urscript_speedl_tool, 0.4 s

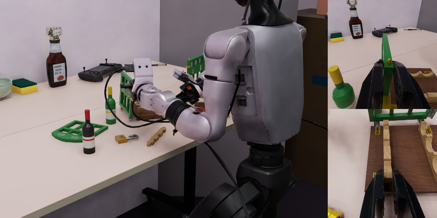R 18 441 1306, -83 50 -25, -29 0 96, 9. L -88 349 1248, -32 2 95, 95 3 32, 11. Camera 466, 0 32 95, 100 0 0

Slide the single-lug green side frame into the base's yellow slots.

speedl(in_tool([0.002, -0.001, 0.000, 0.00, 0.00, 0.00]), a=5) # right
rq_move(255) # right
speedl(in_tool([0.000, -0.047, -0.002, 0.07, -0.02, -0.05]), a=5) # left
rq_move(255) # left
